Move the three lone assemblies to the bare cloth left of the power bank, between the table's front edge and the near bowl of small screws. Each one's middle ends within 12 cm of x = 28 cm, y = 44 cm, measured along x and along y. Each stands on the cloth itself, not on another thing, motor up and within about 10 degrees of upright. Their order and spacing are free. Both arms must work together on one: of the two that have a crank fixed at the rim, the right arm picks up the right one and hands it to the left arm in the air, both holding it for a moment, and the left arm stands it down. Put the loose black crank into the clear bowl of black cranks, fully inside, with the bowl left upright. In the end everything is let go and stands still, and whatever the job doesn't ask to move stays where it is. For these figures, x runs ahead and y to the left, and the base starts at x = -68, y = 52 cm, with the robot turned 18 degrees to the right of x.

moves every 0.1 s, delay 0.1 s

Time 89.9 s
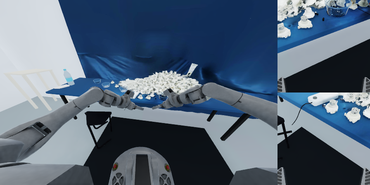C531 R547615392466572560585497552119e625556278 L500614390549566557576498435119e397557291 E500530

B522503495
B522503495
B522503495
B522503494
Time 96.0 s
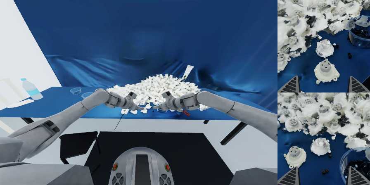C531 R544625395473568568591495541076e619568274 L502625392550567556575498434077e398565294 E500530

R493519508504509502473 L516513521501500500484
R493519508504508502483 L520517522501501500494
R494517508504507502493 L519515521
R496511504502504502500 L512507514
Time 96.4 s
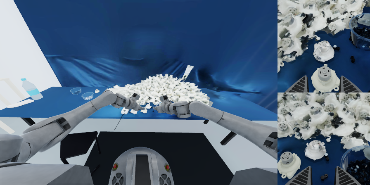C531 R542632400481561576596495528036e614577271 L509633400550567555575499433049e405566301 E500530

R497512504502504502500 L505501506
R499515507503505501500 L501499503
R497518504502505501500
R497514504502505501500
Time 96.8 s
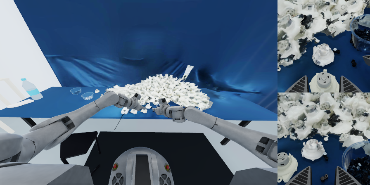C531 R541638402484559580597496522037e610582270 L511634402550566555575499433049e407566303 E500530

R498511504502504501500
R498509503501503501500
R499507502
R499505502501502501500
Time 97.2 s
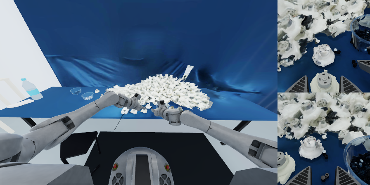C531 R540642403488557581598497517037e606586269 L511634402550566555575499433049e407566303 E500530

R500505503e492509494
R500506502501502500500e491510494
R499507501
R499505501501501500500
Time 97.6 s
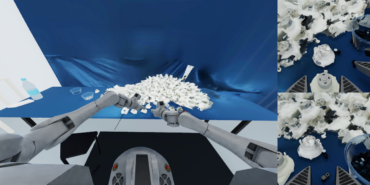C531 R540643404489556582599497515037e604588268 L511634402550566556575499433049e407566303 E500530

R500502501
hold
hold
hold
